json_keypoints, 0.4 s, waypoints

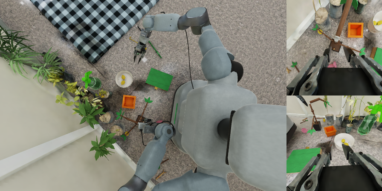R 400 -359 201, 22 83 -52, 97 -26 0, 33. L 279 104 253, 40 4 -91, 7 -100 -1, 39. Camera 286 -44 1251, 2 -6 -100, -99 -15 -1
{"right": {"points": [373.1, -458.4, 262.7, 374.2, -352.4, 200.6, 425.2, -366.1, 200.6]}, "left": {"points": [230.8, 99.3, 362.5, 281.3, 74.6, 252.5, 276.9, 133.8, 253.1]}}

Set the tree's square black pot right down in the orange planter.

{"right": {"points": [373.0, -458.4, 262.5, 374.8, -352.5, 200.4, 424.8, -366.0, 200.3]}, "left": {"points": [256.0, 101.7, 336.8, 306.7, 77.0, 226.7, 302.1, 136.5, 227.4]}}
